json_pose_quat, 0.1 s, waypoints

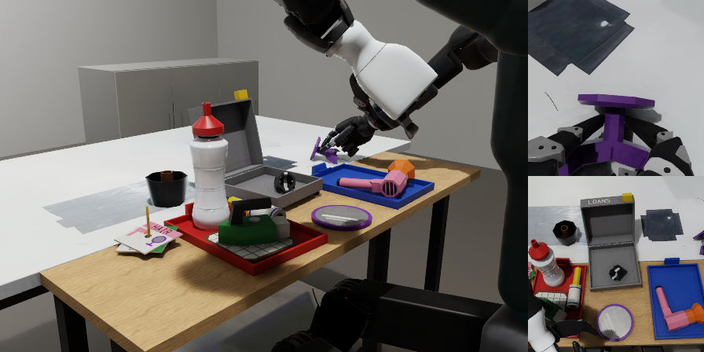R 630 -283 25, 58 45 -68, 64 -77 3, 16, tips 20 73 203, 16 113 201, 3 69 135, -20 76 137, -43 84 138. L 229 60 198, 24 -63 -74, -95 1 -32, 59, tips 5 75 186, 9 154 181, 20 97 133, 42 104 129, 65 111 125. Camera -164 746 349, 67 -68 -29, -72 -70 0
{"right": {"position": [0.630, -0.283, 0.025], "rotation": [0.122, -0.859, -0.318, -0.381], "gripper": 0.016, "thumb": [0.020, 0.073, 0.203], "index": [0.016, 0.113, 0.201], "middle": [0.003, 0.069, 0.135], "ring": [-0.020, 0.076, 0.137], "little": [-0.043, 0.084, 0.138]}, "left": {"position": [0.229, 0.060, 0.198], "rotation": [0.126, 0.615, -0.701, 0.339], "gripper": 0.059, "thumb": [0.005, 0.075, 0.186], "index": [0.009, 0.154, 0.181], "middle": [0.020, 0.097, 0.133], "ring": [0.042, 0.104, 0.129], "little": [0.065, 0.111, 0.125]}}

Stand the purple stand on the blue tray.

{"right": {"position": [0.620, -0.274, 0.052], "rotation": [0.112, -0.843, -0.369, -0.374], "gripper": 0.000}, "left": {"position": [0.229, 0.059, 0.198], "rotation": [0.122, 0.616, -0.700, 0.341], "gripper": 0.062, "thumb": [0.005, 0.076, 0.186], "index": [0.009, 0.153, 0.181]}}
